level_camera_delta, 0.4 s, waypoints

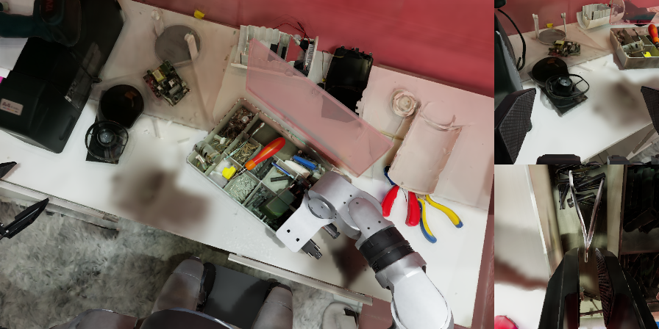R 122 733 85, -4 100 -5, -71 1 70, 12. L -352 597 119, 67 28 69, 72 -2 -69, 82. Camera 760, 0 97 25, 100 0 0

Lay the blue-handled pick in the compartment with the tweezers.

R497453507502511500499 L500500500
